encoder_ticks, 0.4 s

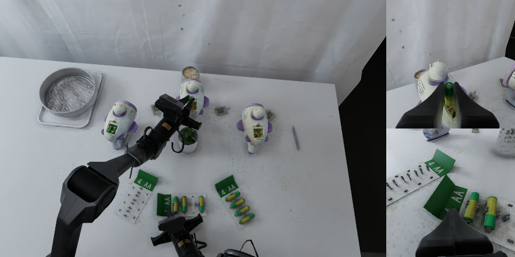R joints 81 122 -39 54 -49 -10, 209 50 12, 72 43 -54, 52 -85 1, 0. L joints -30 125 -78 0 -35 -2, 552 23 162, 88 -44 -16, -44 -90 0, 13. Camera 14 -20 1003, 46 2 -89, 9 -100 2
2964,3441,1603,2664,1491,1932,0,1712,3472,1157,2047,1649,2031,13

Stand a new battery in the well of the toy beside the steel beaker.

2963,3442,1608,2660,1505,1928,0,1713,3480,1164,2048,1655,2027,0
